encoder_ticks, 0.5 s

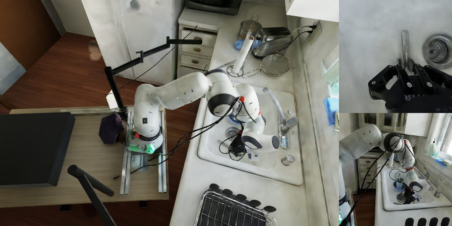R joints 1 55 -9 -99 27 129 16, 526 -29 -172, -34 26 -90, 66 75 -3, 30. Camera 87 -469 981, 2 54 -84, 100 -4 0
2059,2673,1944,921,2353,3514,2225,30

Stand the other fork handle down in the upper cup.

2056,2675,1950,916,2358,3534,2212,30
